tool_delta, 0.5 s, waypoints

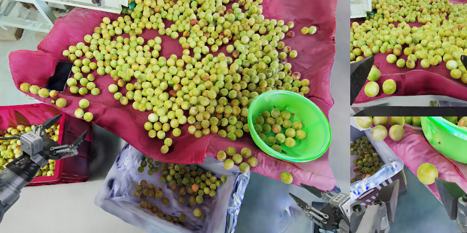R 360 644 -3, -38 73 56, 83 -1 56, 47. L -307 562 191, 46 30 83, 88 -2 -48, 101. Camera 1091, -1 94 34, 100 1 0

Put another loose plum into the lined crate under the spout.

R491521494499500501501
